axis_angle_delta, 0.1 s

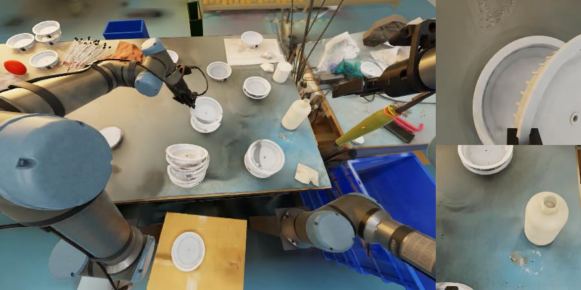R 372 -436 426, 48 3 -87, 3 -100 -2, 87. L 584 57 134, -4 -35 -94, -28 -89 35, 10. Camera 67 -12 766, 42 -7 -91, -7 -100 4

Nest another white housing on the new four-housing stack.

left position: 0.1 -0.1 0.3; rotation: -0.70 -0.71 -0.03 0.3; gripper: 0.0
